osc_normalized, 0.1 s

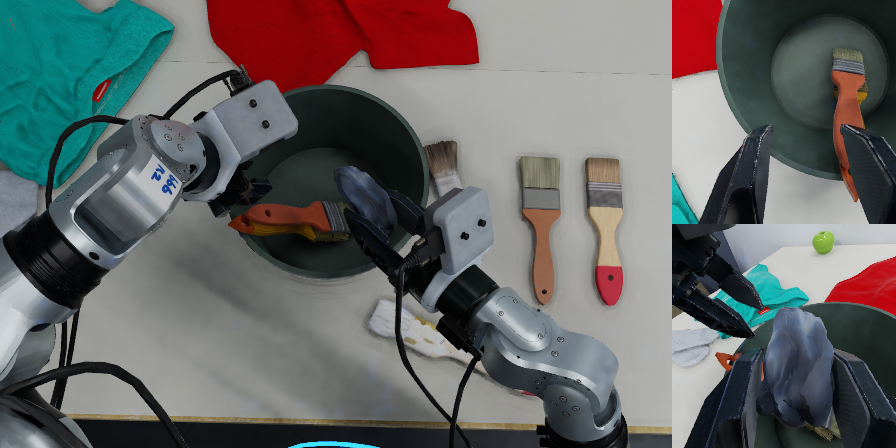R 315 -14 188, 68 71 -18, 65 -70 -29, 34. L 358 95 156, 33 -36 -87, -83 -56 -8, 41. Camera 92 17 842, 30 0 -95, 5 -100 2

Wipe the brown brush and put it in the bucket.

[-0.055, 0.054, -0.015, -0.028, 0.014, 0.024, 1.00, 0.015, 0.049, 0.007, -0.039, -0.052, 0.089, -0.04]
